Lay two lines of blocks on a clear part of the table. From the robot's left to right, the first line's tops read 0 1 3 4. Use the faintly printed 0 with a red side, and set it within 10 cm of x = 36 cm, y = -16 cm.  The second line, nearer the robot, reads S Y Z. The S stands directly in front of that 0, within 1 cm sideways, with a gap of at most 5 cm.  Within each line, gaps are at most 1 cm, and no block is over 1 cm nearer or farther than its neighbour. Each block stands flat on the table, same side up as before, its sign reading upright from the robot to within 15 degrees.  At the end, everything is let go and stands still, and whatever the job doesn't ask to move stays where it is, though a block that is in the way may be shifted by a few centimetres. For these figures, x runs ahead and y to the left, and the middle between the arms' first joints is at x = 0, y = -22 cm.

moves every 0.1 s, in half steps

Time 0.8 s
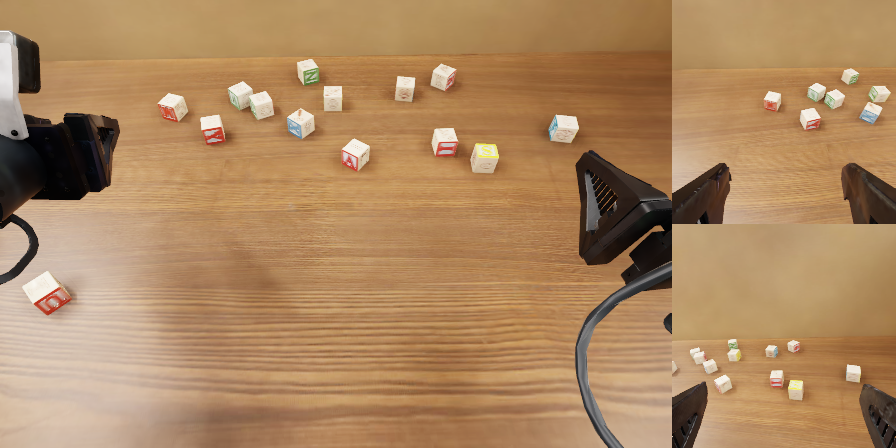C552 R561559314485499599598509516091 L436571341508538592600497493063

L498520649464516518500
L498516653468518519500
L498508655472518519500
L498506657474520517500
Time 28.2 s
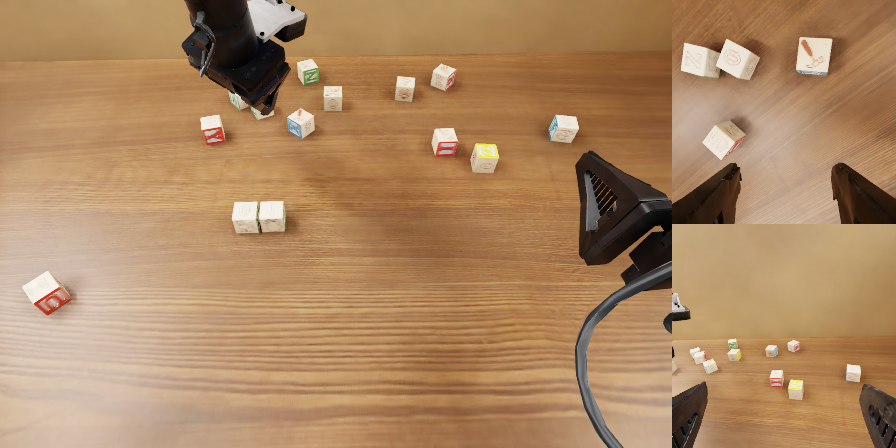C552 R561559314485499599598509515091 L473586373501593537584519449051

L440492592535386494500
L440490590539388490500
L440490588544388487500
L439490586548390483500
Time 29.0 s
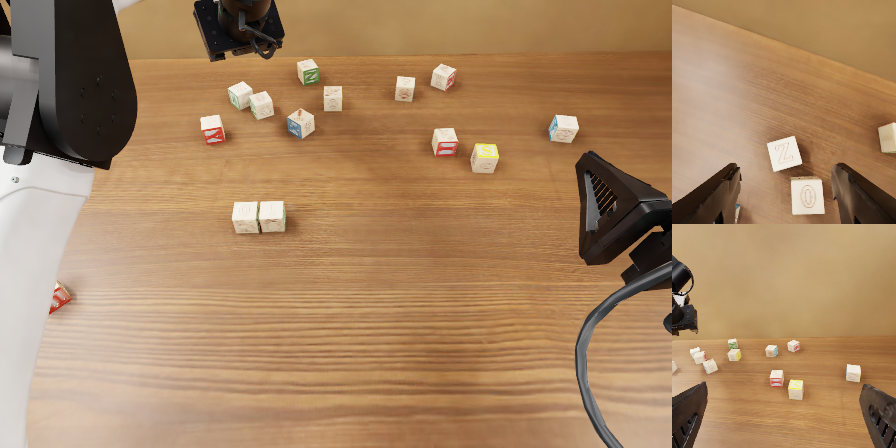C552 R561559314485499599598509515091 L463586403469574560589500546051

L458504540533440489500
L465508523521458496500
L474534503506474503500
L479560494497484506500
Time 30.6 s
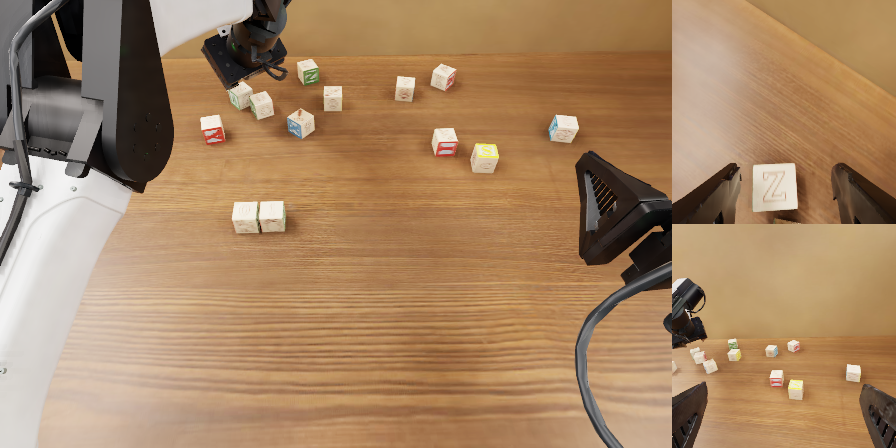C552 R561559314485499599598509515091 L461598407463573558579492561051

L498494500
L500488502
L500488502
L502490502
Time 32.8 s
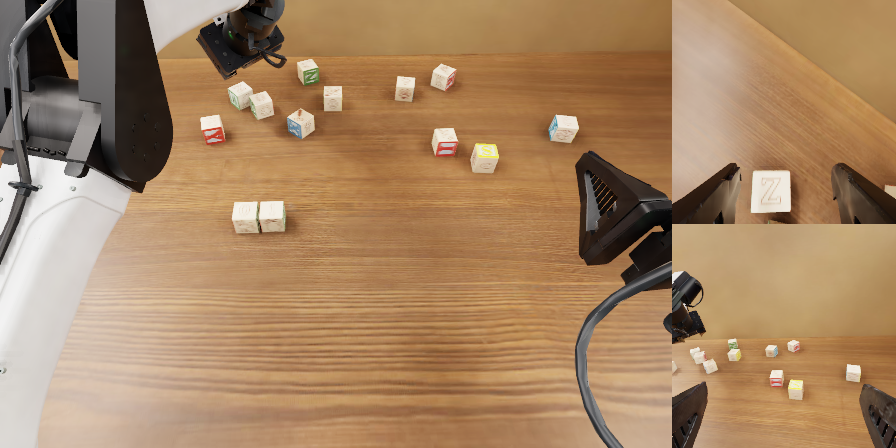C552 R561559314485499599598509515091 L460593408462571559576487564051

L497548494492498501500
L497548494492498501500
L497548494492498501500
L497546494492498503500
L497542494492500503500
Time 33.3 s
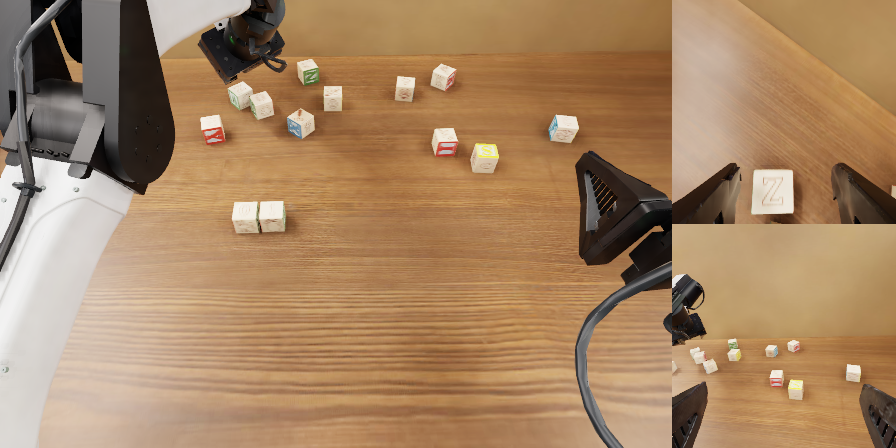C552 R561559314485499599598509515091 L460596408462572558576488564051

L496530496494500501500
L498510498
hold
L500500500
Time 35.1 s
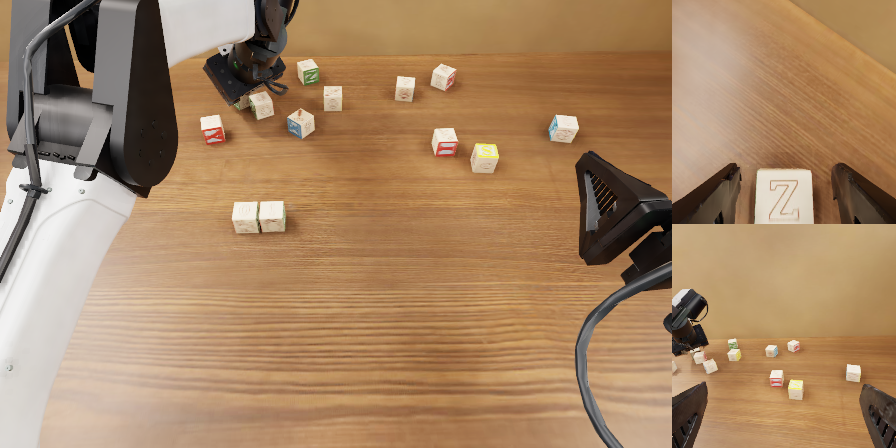C552 R561559314485499599598509515091 L459605407461573556576490565051

L500500500500500500467
L502502500500500500467
L502500500500500500483
L502502500500500500488
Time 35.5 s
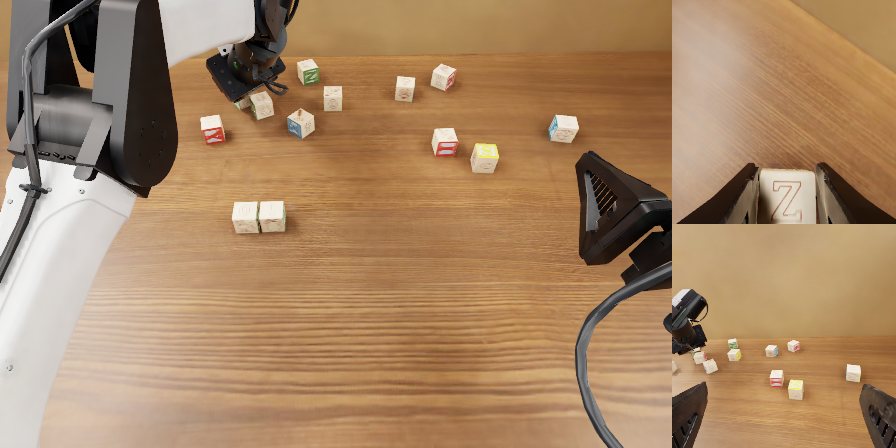C552 R561559314485499599598509515091 L459605407461573556576490565031

L502496500500500500488
L502490502500500500488
L503460506504500498490
L505432511508500499490
L511390507512502497490
L518356500512504497490
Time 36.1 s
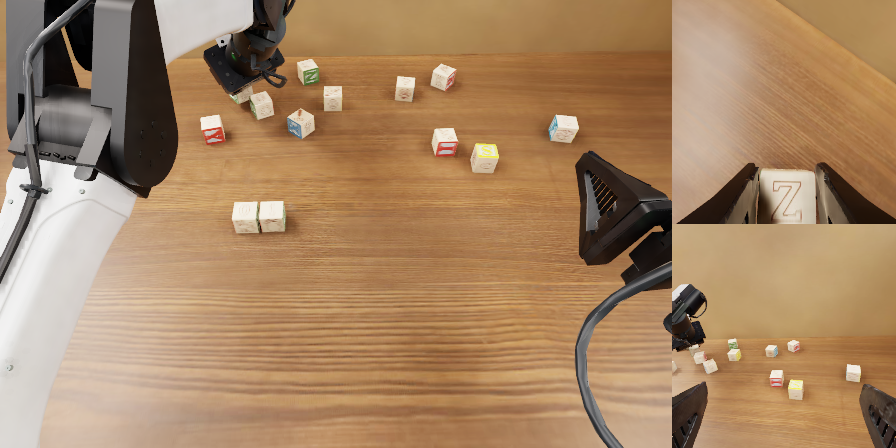C552 R561559314485499599598509515091 L459601406461574554576493565031

L545364471512512497490
L575360458521518496490
L582390410516526500490
L585418380510530503490
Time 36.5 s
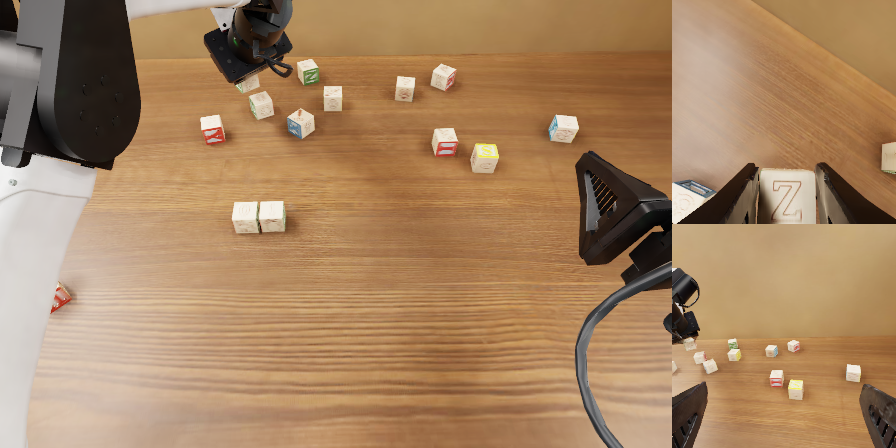C552 R561559314485499599598509515091 L466591397465572560580489559031

L573442357503532506490
L563452356503532506490
L559454355505534507490
L563452356508536505490
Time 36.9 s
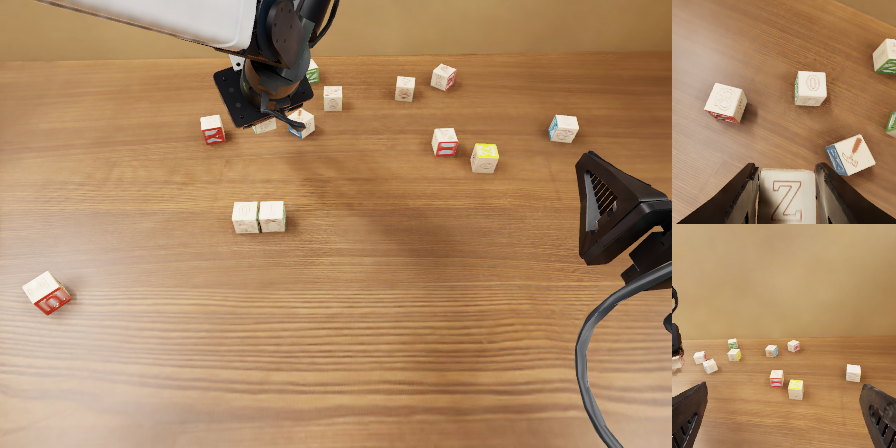C552 R561559314485499599598509515091 L475590372473572564589493545031

L564454354508538505490
L561458356508540505490
L561466356508544505490
L559472357508544505490
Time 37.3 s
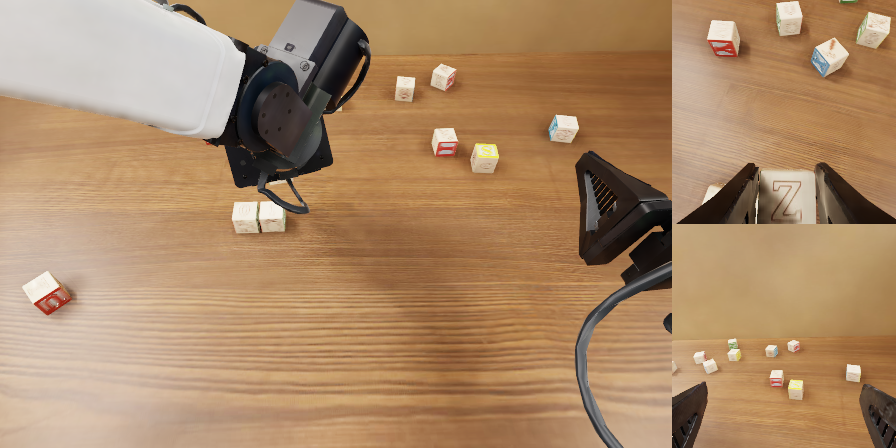C552 R561559314485499599598509515091 L484590346486572568597496525031

L556480369506544505490
L551486383508542503490
L539486418508532501490
L528488441506524501490
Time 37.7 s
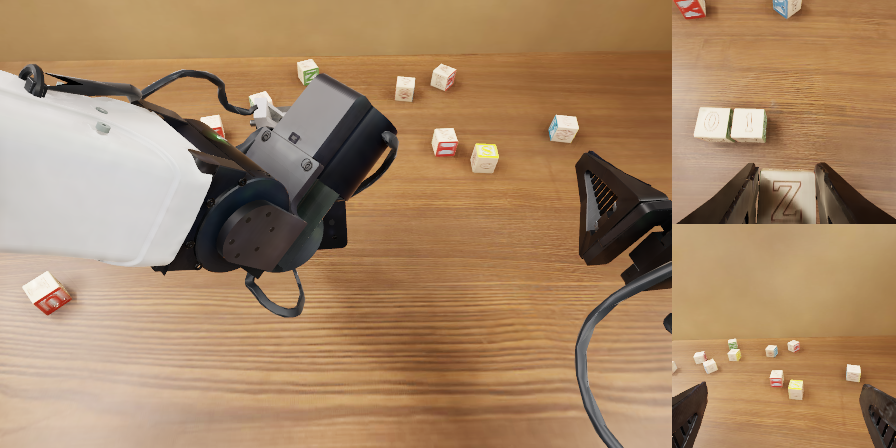C552 R561559314485499599598509515091 L490591328498572570600498505031

L517524470502512502490
L510564483497508506490
L492568497497500508490
L474558501495496510490
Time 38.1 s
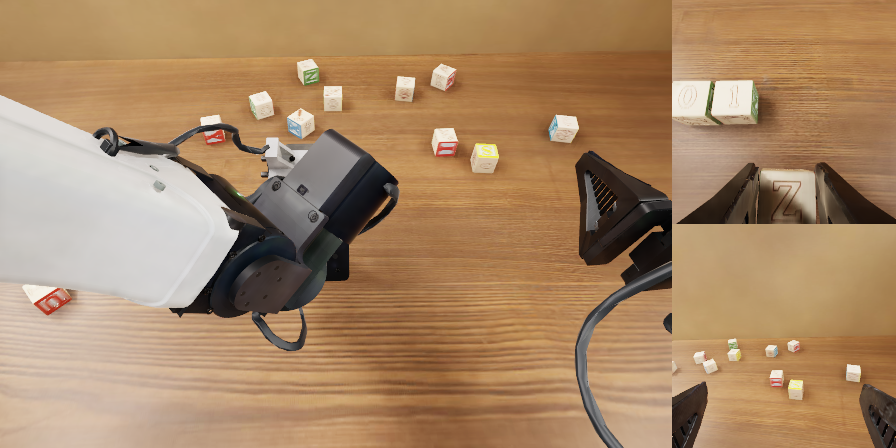C552 R561559314485499599598509515091 L491601325498573569600500503031

L481524506
L491506509
L498502504
hold
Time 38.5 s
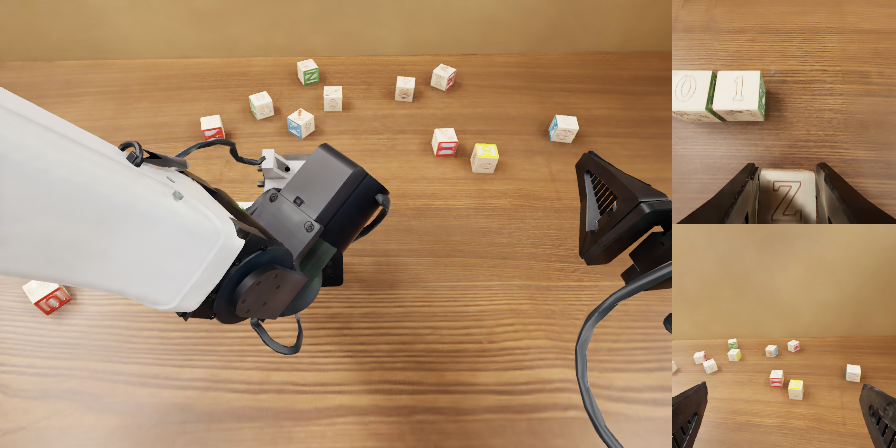C552 R561559314485499599598509515091 L489604326497573568600501504031

L498496502
L498494502
L498494502
L500494502
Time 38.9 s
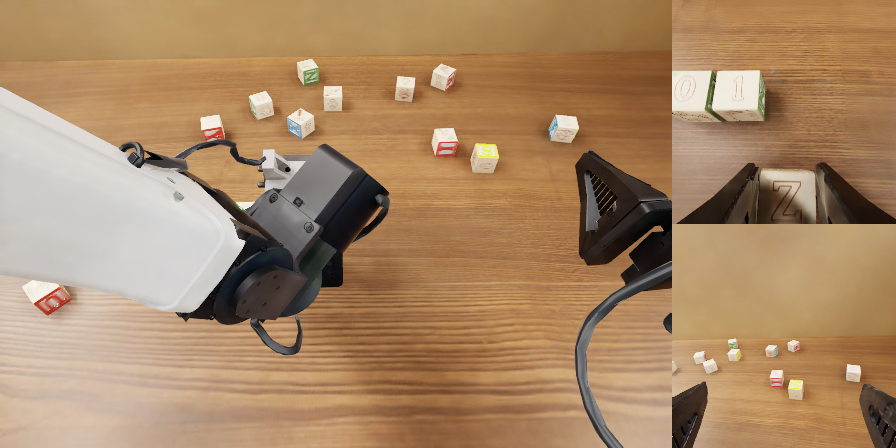C552 R561559314485499599598509515091 L489604326497573568600501504031

L500494500
L500494500
L500494500
L500494500
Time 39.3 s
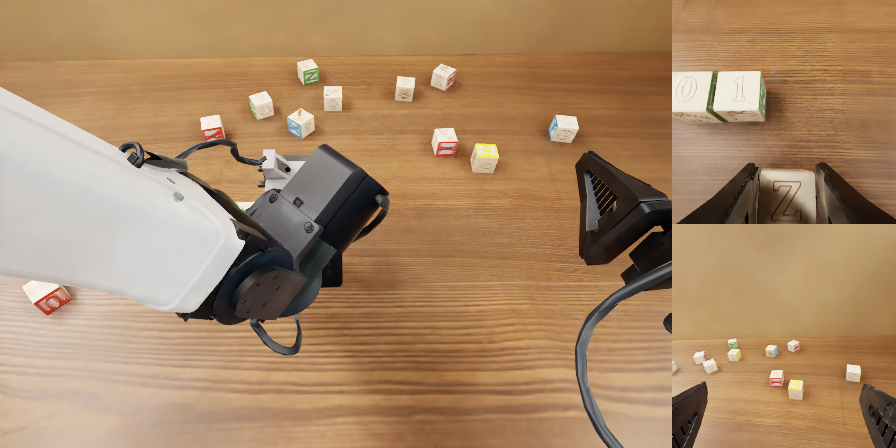C552 R561559314485499599598509515091 L489604326496573569600502504031

L500494500
L500494500
L502496500
L502496500
L502496500
L502496500
L502496500
hold
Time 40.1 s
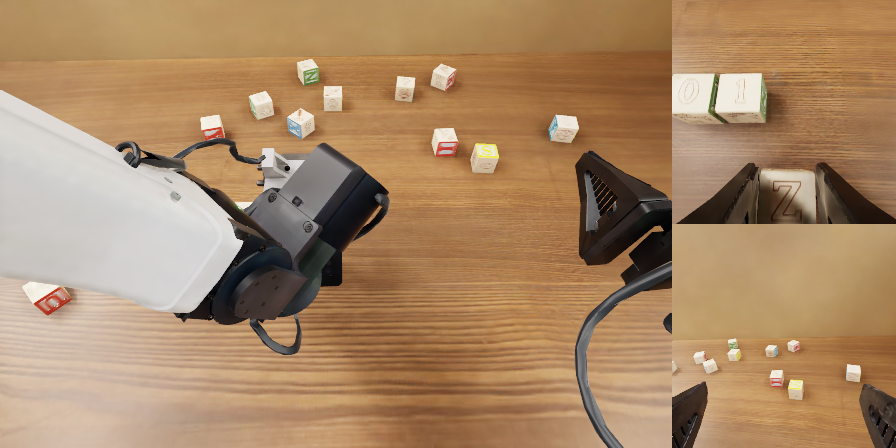C552 R561559314485499599598509515091 L489604326496572569600501504031

hold
hold
hold
L500502500500500500533
L500506500500500500533
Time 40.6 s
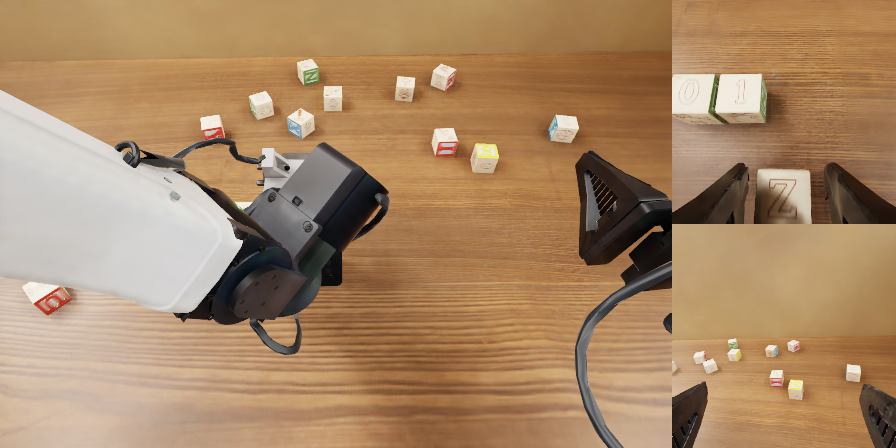C552 R561559314485499599598509515091 L489604326496572569600501504052

L502500502500500498519
L504492502
L515452514507500493500
L524414523511500487500
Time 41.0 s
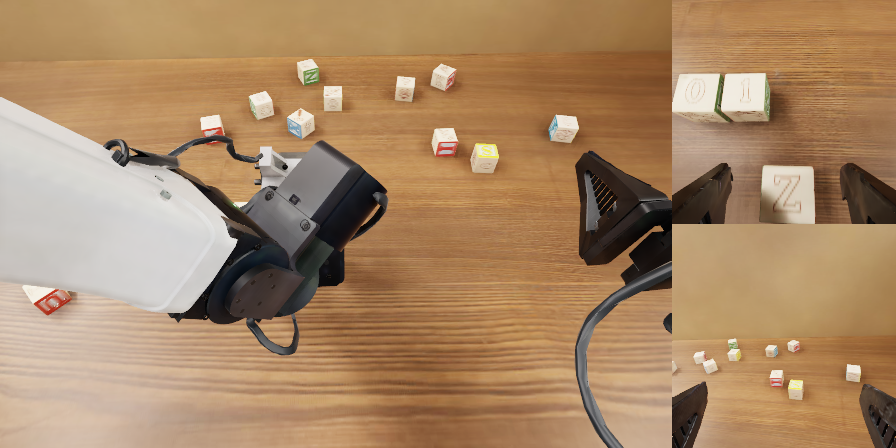C552 R561559314485499599598509515091 L489601326496572569600502504062

L524390523509500487500
L522382518507502489500
L495414506495502493500
L478444500484502496500
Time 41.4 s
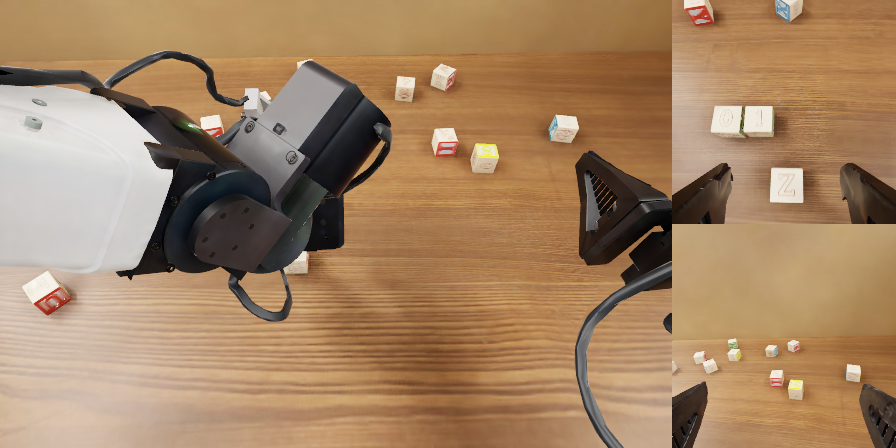C552 R561559314485499599598509515091 L487587326496573568600501504062

L445474492468498499500
L427484488460496498500
L415486487455488491500
L413486487453484487500
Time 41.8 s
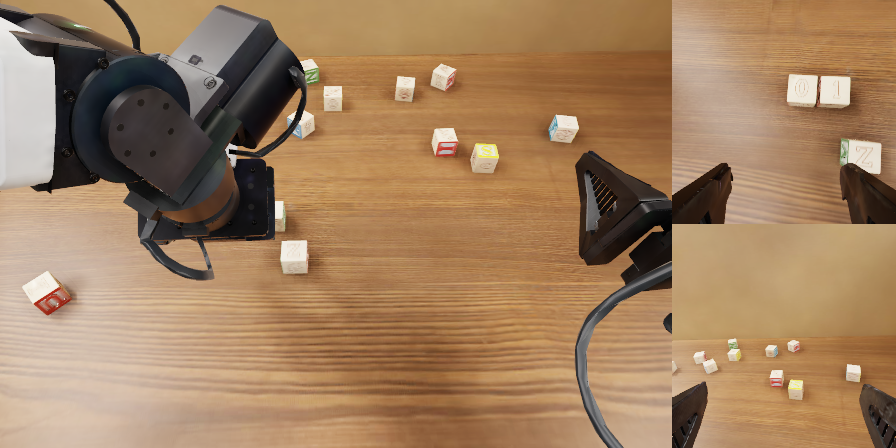C552 R561559314485499599598509515091 L469586321486587547599509513062

L411502487446476482500
L409518484440470480500
L409520486443462472500
L409516486447458464500
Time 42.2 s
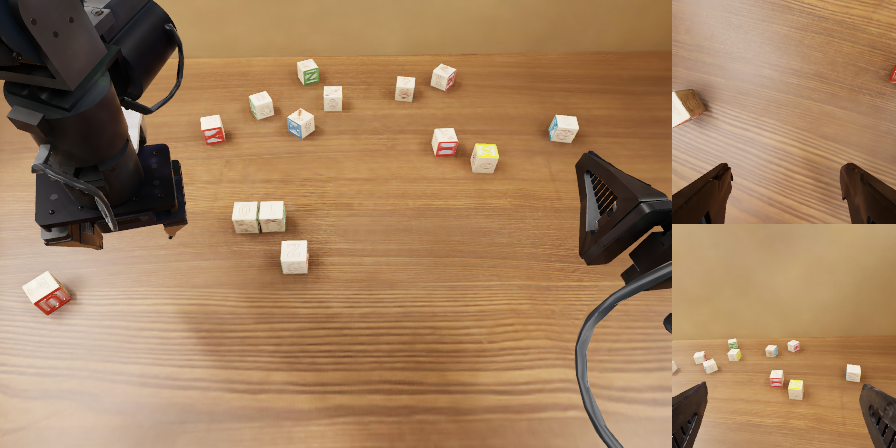C552 R561559314485499599598509515091 L447588315485598511594511534062

L409504490456450457500
L406502496463444452500
L412508497471444453500
L418512499477448455500
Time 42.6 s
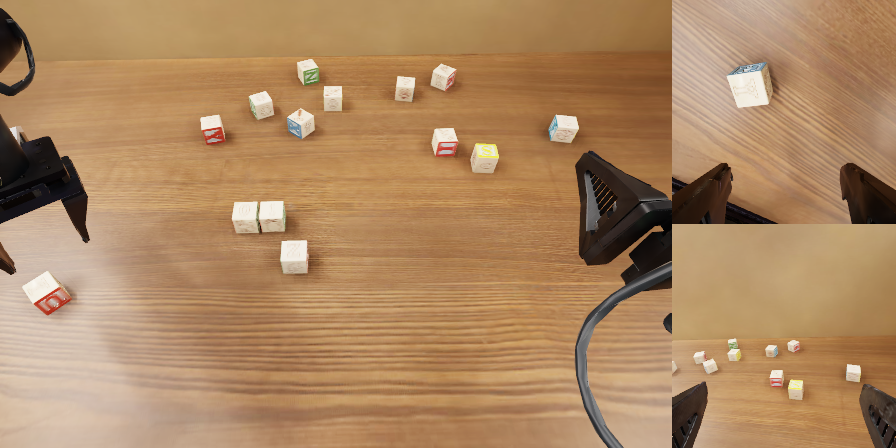C552 R561559314485499599598509515091 L427589311504599486578506563062

L443512504486462464500
L463514510493472473500
L489534507496486481500
L504554502497494488500
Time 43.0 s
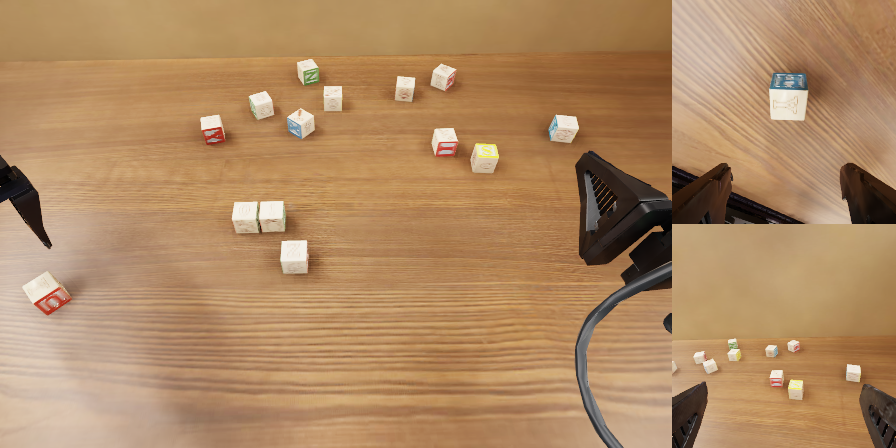C552 R561559314485499599598509515091 L420591310515597482568503573062

L510552499497498490500
L513544493493498489500
L512528499495498489500
L510520501497498490500
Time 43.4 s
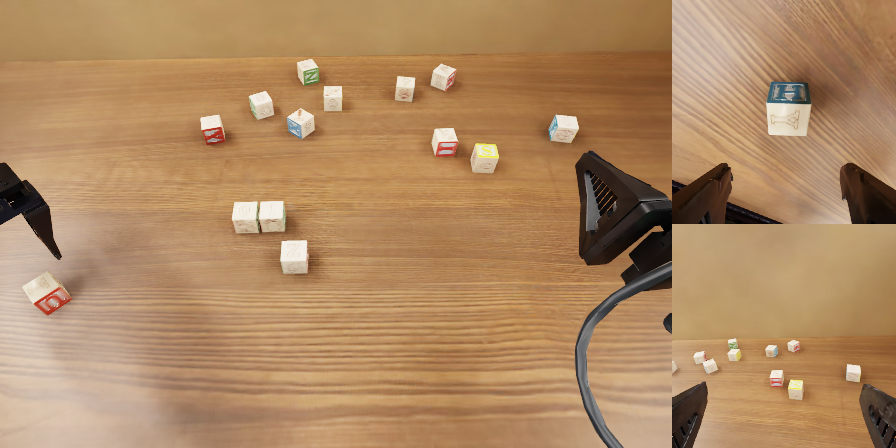C552 R561559314485499599598509515091 L420595309516597482568503573062

L510518501497498490500
L510518501497498490500
L510518501497498490500
L510518501497496490500
L508514501497498492500
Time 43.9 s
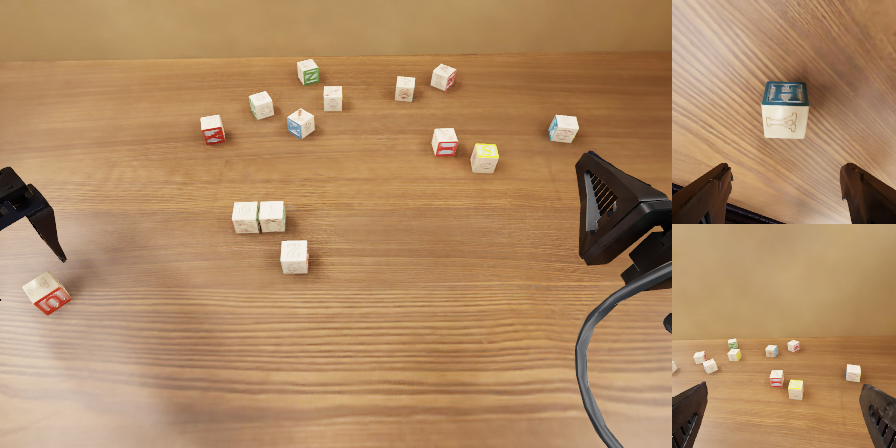C552 R561559314485499599598509515091 L421597309518596481568502573062

L504506500
L502502502
hold
hold
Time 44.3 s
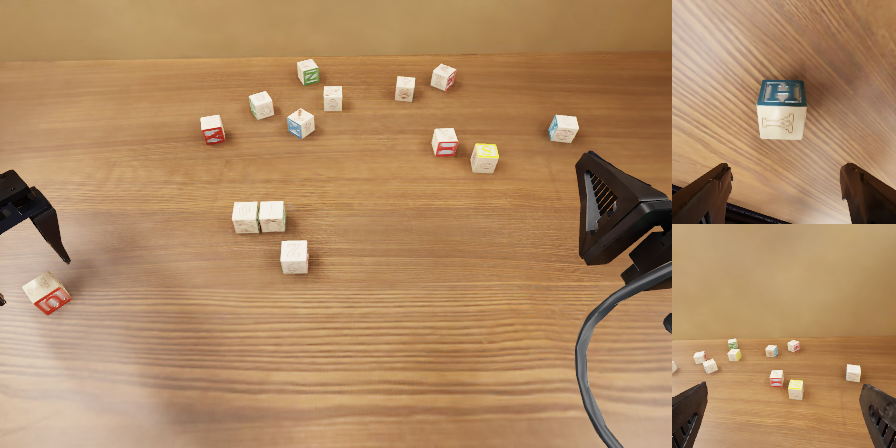C552 R561559314485499599598509515091 L422598309520596480568501574062

hold
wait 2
L491506511504504500500
L482514518506510501500
L485534512504508500500
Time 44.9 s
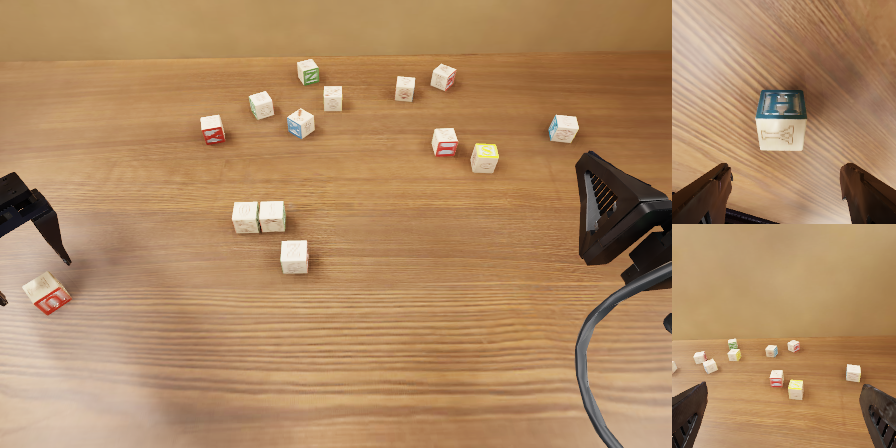C552 R561559314485499599598509515091 L420600310520596481569500573062

L491548505500506498500
L498544498
L503540488
L503522490
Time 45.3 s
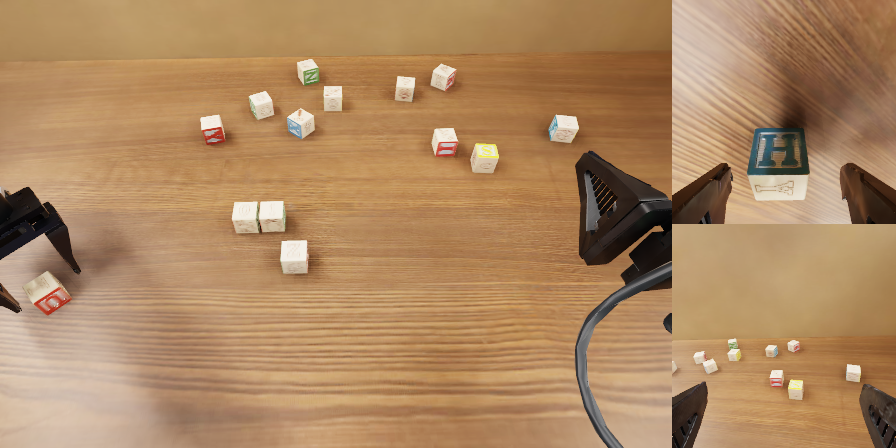C552 R561559314485499599598509515091 L419607311521596481570499571062

L503510492
L503504492
L503504494
L503504494
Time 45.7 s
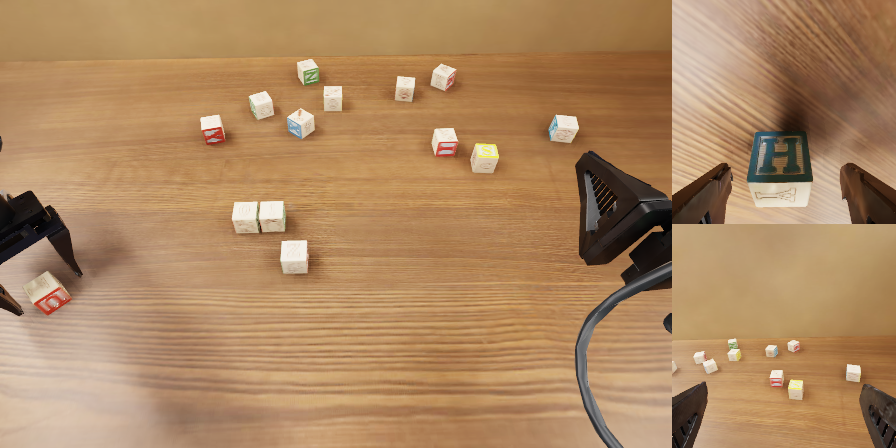C552 R561559314485499599598509515091 L420608311521596481570499571062

L500502496
hold
hold
hold
L500500498500500502460
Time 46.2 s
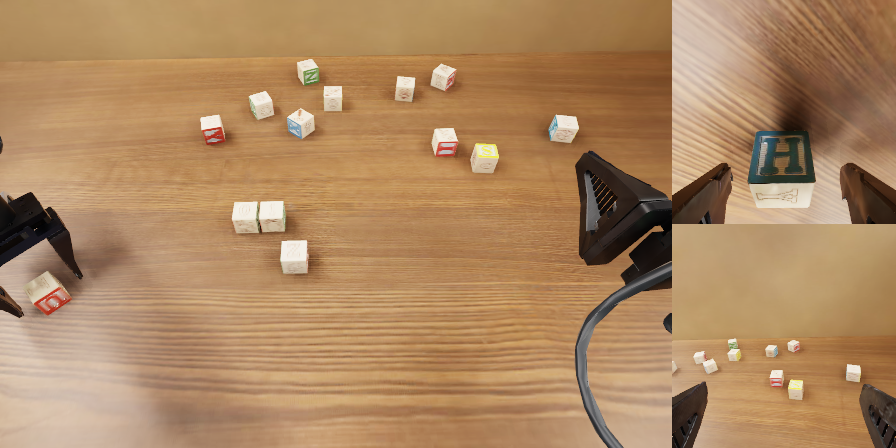C552 R561559314485499599598509515091 L420608310521596480570499571052

L500500500500500502460
L500500500500500502477
L500500500500500502489
L500496502502500502489
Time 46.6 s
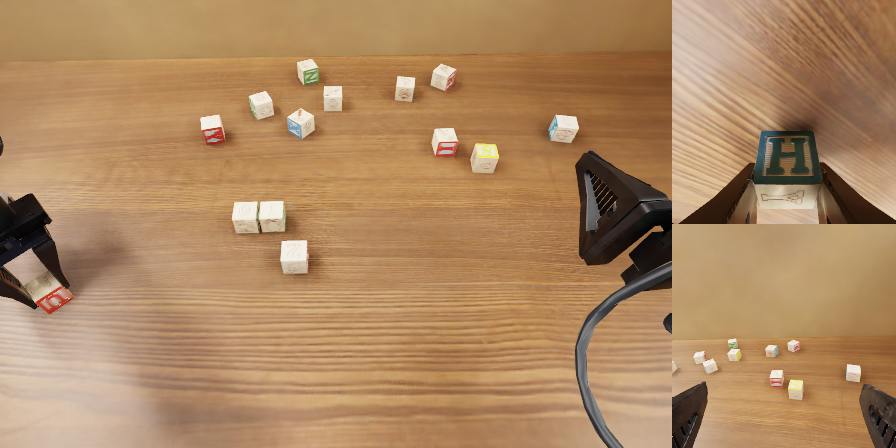C552 R561559314485499599598509515091 L420608310521596480570499571030

L500490504502500502489
L502462518508498505490
L504432535515498508490
L526400539515484510490
L550378543517472512490
L593396536513450513490
